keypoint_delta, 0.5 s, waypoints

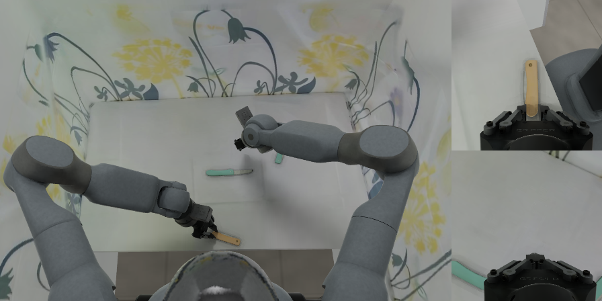R 82 1166 557, -10 94 33, 88 -7 48, 0. L -15 1220 243, 41 90 -14, -31 0 -95, 19. Camera 1237, 2 91 41, 100 -2 0

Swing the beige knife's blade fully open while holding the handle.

R500500500500500500500500500 L500486500507501517495501482
